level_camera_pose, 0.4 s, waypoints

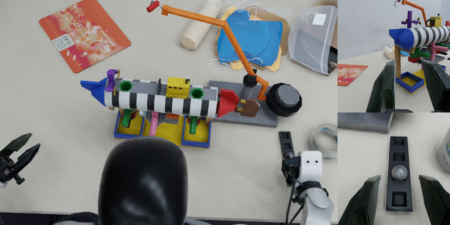R 316 862 355, -2 50 87, 100 1 2, 41. L -294 703 333, 71 -21 67, 69 0 -72, 28. Camera 893, 0 87 50, 100 0 0
R579716339498550587600501502041 L427676333571479567569500428028

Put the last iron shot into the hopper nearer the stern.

R579719344499550587600501501042
